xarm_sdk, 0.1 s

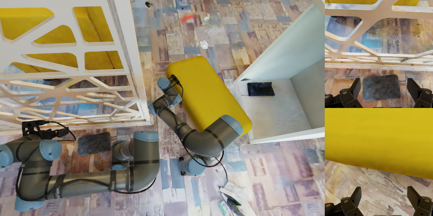R 615 -161 151, 32 -31 -90, -83 -56 -10, 87. L 267 517 427, 50 -1 -87, 3 -100 3, 87. Camera 71 -1 1217, 33 -6 -94, -9 -100 4
right.set_servo_cartesian([614.7, -161.0, 150.8, -173.6, -25.4, -58.8])
right.set_gripper_position(844)
left.set_servo_cartesian([266.6, 517.3, 426.8, 178.0, -29.6, 2.6])
left.set_gripper_position(849)

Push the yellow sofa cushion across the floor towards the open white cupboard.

right.set_servo_cartesian([618.7, -167.0, 116.3, -173.8, -25.5, -58.8])
right.set_gripper_position(850)
left.set_servo_cartesian([266.7, 517.2, 426.8, 178.0, -29.6, 2.6])
